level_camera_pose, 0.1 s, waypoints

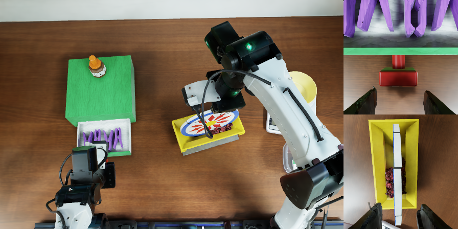R 104 685 285, -17 99 -2, -26 -3 97, 30. L -220 877 153, -3 91 41, 100 1 6, 47. Camera 906, -1 94 35, 100 1 0
R526671321483599498474497597030 L445719288497591541600501506047

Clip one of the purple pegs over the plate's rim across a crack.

R526671321483599498474498597030 L444701302498594533600500507048
